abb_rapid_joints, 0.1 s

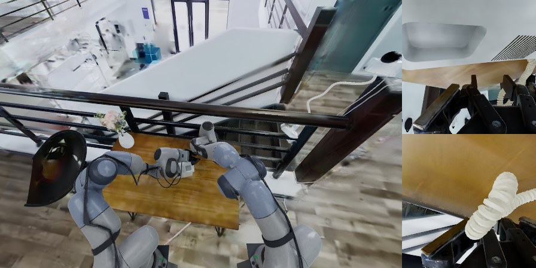R joints 35 60 -16 -72 18 150 -1, 761 15 21, 32 9 -94, -28 96 0, 12. L joints 43 56 -54 -129 19 187 53, 601 56 64, 35 -64 -69, 88 48 0, 45. Camera -54 20 1126, 63 1 -77, -1 -100 -2
T_ROB_R: MoveAbsJ [35.2,59.7,-15.9,-72.5,18.2,150.1,-0.7], vmax, fine, tool0;
T_ROB_R: g_MoveTo 12.1;
T_ROB_L: MoveAbsJ [42.8,55.9,-54.4,-128.7,19.2,187.2,53.3], vmax, fine, tool0;
T_ROB_L: g_MoveTo 44.5;

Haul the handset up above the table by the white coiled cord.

T_ROB_R: g_MoveTo 0.3;
T_ROB_L: MoveAbsJ [43.1,55.2,-54.6,-129.1,18.8,187.2,53.0], vmax, fine, tool0;
T_ROB_L: g_MoveTo 43.6;
